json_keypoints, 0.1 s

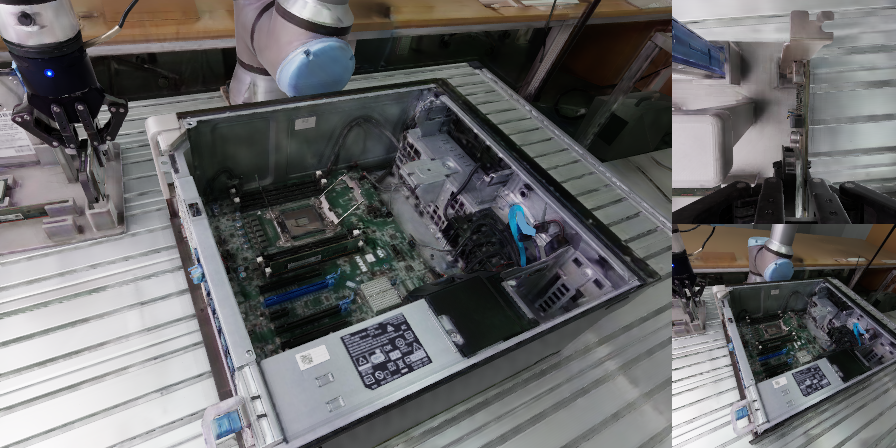R 171 -317 75, 4 0 -100, 7 100 0, 16. Camera 701 -243 490, -55 37 -75, 42 90 14
{"arm": {"points": [166.5, -317.4, 194.7, 169.8, -335.1, 74.8, 172.3, -299.6, 74.9]}}

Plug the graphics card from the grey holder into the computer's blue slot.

{"arm": {"points": [166.6, -318.9, 199.5, 170.5, -329.3, 79.6, 171.9, -309.4, 79.6]}}
